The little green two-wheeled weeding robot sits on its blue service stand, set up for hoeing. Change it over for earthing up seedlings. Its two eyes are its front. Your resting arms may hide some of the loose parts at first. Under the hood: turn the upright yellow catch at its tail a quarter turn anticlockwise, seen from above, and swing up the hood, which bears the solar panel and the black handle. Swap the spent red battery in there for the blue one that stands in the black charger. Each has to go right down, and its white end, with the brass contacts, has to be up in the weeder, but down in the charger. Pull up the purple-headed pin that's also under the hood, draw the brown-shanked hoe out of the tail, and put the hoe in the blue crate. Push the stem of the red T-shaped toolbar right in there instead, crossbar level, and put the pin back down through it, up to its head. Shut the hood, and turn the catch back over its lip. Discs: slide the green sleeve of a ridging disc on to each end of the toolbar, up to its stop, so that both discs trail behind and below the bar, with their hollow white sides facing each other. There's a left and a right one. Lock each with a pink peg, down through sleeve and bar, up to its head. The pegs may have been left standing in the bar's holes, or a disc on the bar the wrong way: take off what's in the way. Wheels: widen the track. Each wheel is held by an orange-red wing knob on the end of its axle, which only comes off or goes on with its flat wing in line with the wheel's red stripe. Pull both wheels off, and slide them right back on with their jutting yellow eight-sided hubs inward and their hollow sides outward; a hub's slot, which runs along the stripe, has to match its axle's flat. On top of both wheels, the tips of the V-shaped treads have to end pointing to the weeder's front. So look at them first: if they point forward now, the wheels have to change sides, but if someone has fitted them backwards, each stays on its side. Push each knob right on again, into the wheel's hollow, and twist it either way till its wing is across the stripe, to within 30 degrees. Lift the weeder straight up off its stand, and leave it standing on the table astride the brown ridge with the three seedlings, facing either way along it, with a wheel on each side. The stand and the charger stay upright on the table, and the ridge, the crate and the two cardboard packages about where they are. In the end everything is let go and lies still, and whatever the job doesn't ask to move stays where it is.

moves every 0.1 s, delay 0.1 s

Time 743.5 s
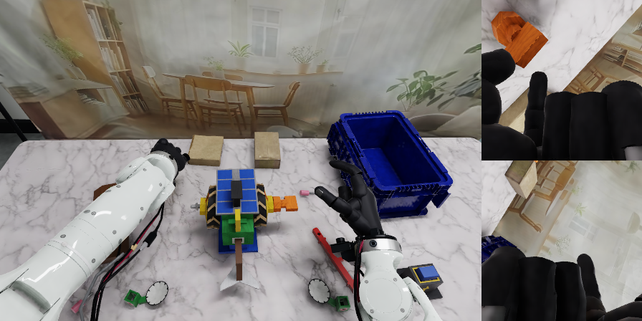C548 R545631348413485546455490411065e581619219 L451663383480598504496495600026e425607270

R495527509504488489495
R495526508503488489500
R495524508503488489500
R496521507502489490500
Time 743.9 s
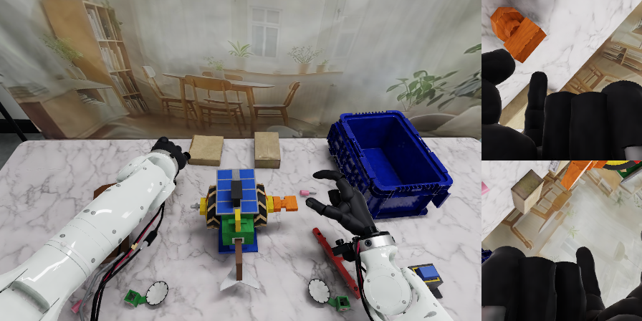C548 R542641351404497529471502404059e584618228 L451663383480598504496495600026e424606270

R498514505501493494500
R499511504501494495500
R498512503502493494500
R499511504501493494500
